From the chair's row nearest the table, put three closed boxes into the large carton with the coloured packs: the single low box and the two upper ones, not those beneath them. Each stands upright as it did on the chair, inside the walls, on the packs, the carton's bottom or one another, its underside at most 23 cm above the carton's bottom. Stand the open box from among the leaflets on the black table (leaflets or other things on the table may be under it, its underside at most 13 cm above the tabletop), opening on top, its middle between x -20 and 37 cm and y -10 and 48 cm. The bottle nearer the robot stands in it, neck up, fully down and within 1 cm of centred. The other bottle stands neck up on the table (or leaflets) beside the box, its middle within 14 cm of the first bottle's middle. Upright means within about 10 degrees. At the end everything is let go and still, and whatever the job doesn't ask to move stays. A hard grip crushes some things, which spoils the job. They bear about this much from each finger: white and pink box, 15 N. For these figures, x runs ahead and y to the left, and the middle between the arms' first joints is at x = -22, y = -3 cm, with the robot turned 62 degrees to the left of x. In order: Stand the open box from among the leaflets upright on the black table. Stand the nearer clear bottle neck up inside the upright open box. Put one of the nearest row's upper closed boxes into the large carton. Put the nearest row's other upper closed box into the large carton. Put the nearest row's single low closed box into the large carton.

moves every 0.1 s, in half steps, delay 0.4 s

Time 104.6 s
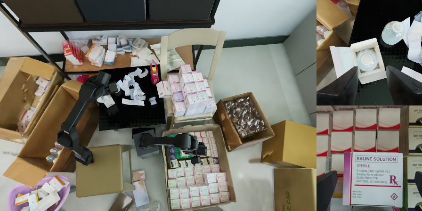C572 R567860283538592508510505401078 L416758354485591537594502533029

R506486504
R512474510
R519460515
R523446520
R522430527498502501500
R520418532
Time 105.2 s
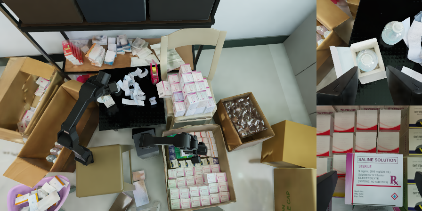C572 R568857284538592509511505401078 L416758354485591537594502533029

R518408536
R511398539
R501386542497502499500
R489380546
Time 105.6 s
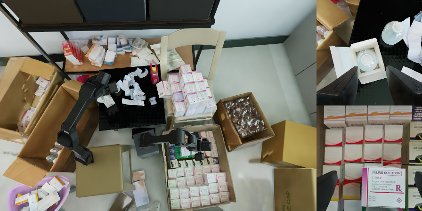C572 R572844289538592507510504401078 L416758354485591537594502533029

R477378545
R465376542499502498500
R452378537
R440382532
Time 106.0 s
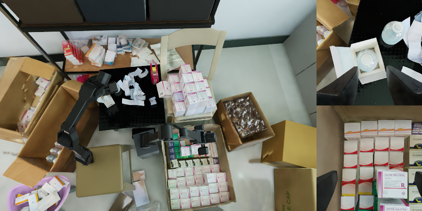C572 R572819298538592506510502401078 L416758354485591537594502533029

R430388526499500498500
R422396518
R419406511498502496500
R420418506
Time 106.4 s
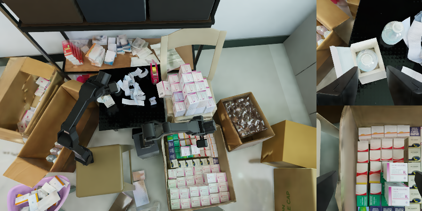C572 R564798305539592505509502400078 L416758354485591537594502533029

R421430499
R428442493499502498500
R436452492
R447464493501500497500
